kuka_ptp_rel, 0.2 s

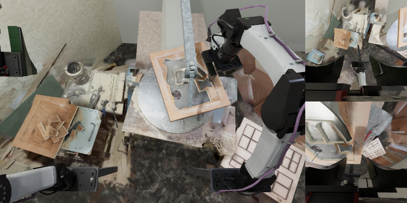R joints 9 123 102 -66 -1 -8, 388 -252 481, 5 1 -100, 29 -96 0, 69. L joints 11 85 111 -87 6 10, 275 352 733, 49 0 -87, -2 -100 -1, 87. Camera 61 16 1135, 31 -1 -95, 1 -100 1

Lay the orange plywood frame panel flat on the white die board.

R: PTP_REL {A1 -0.05, A2 0.81, A3 -3.34, A4 3.98, A5 -0.08, A6 -0.13}
R: GRIP(69.7)
